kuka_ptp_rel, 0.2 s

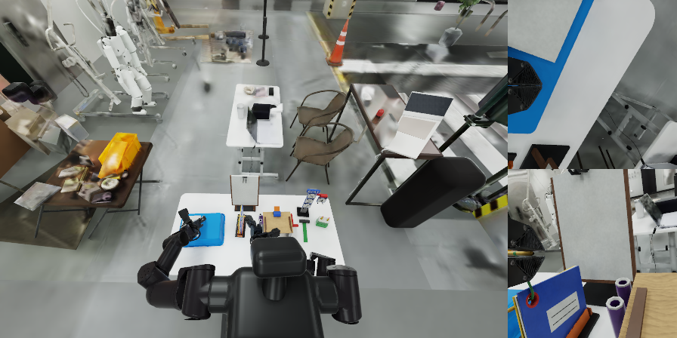R joints -26 -16 79 -96 -140 -53 2, 470 91 222, 83 40 -39, -44 3 -90, 6. L joints -10 49 -28 -74 87 18 7, 508 395 118, 68 -15 -71, 26 -86 44, 0. Camera -81 67 1420, 62 -1 -79, 1 -100 2

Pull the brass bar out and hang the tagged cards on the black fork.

R: PTP_REL {A1 -2.37, A2 -0.03, A3 -0.12, A4 -2.23, A5 0.46, A6 -1.76, A7 -3.92}
R: GRIP(0.0)
L: PTP_REL {A1 -5.71, A2 0.34, A3 -2.96, A4 4.14, A5 -4.23, A6 5.13, A7 -0.41}
